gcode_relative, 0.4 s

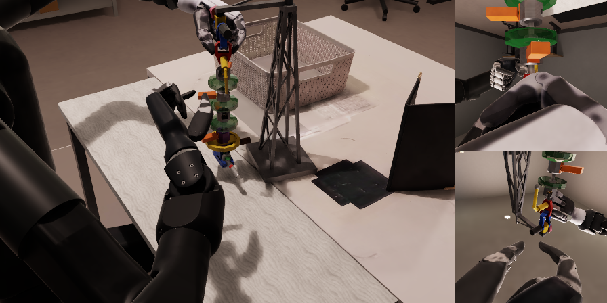R 358 -98 276, 84 48 26, -48 87 -9, 19, tips 6 97 169, 8 140 178, -12 101 122, -23 102 121, -37 101 123. L 461 6 295, -50 -83 -26, 86 -51 0, 30, tips 29 107 163, 31 161 168, 30 111 106, 50 114 101, 65 118 97. Camera 47 -779 683, 39 72 -58, 88 -48 -1

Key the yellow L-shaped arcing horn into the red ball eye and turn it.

T1 G91 G1 X-17.9 Y-17.8 Z11.6 A2.3 B-3.5 C-5.7 S27.3
T2 G91 G1 X-0.1 Y0.7 Z-0.2 A0.0 B0.1 C3.2 S19.1
